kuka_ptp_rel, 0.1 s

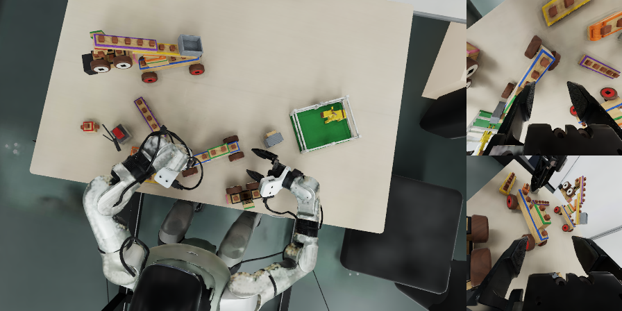R joints -42 -53 28 27 27 -39 64, 320 -97 134, 22 92 -33, 78 3 62, 71. L joints -130 41 -128 20 14 -66 -32, 288 103 121, 8 6 -100, 34 93 9, 51. Camera 268 -50 935, 7 1 -100, 25 -97 0

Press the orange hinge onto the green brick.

R: GRIP(72.0)
L: PTP_REL {A1 -1.10, A2 1.27, A3 -1.99, A4 -2.26, A5 -3.30, A6 3.30, A7 -2.28}
